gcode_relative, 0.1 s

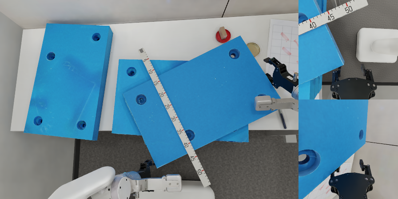R 710 -337 144, 71 34 -62, 57 23 79, 62. L 343 77 119, 0 -31 -95, -100 -7 2, 62. Camera 460 4 894, 19 11 -98, 0 -99 -11

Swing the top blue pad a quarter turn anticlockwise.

T1 G91 G1 X2.0 Y-6.2 Z1.4 A-0.2 B0.0 C-0.4 S61.9
T2 G91 G1 X-1.9 Y4.1 Z-1.4 A0.4 B0.6 C0.3 S62.1
